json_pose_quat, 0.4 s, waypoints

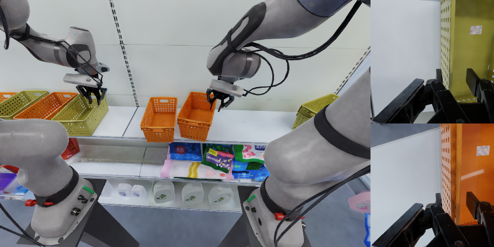R 415 -197 147, 0 17 -99, 23 96 16, 40. L 430 443 151, -7 19 -98, -5 98 19, 39. Camera -227 -74 622, 74 4 -68, 5 -100 0
{"right": {"position": [0.415, -0.197, 0.147], "rotation": [0.011, -0.116, -0.990, -0.084], "gripper": 0.040}, "left": {"position": [0.430, 0.443, 0.151], "rotation": [0.032, 0.026, -0.995, -0.095], "gripper": 0.039}}

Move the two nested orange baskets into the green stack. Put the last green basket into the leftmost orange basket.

{"right": {"position": [0.417, -0.187, 0.122], "rotation": [0.018, -0.110, -0.990, -0.090], "gripper": 0.039}, "left": {"position": [0.435, 0.451, 0.116], "rotation": [0.027, 0.031, -0.994, -0.096]}}
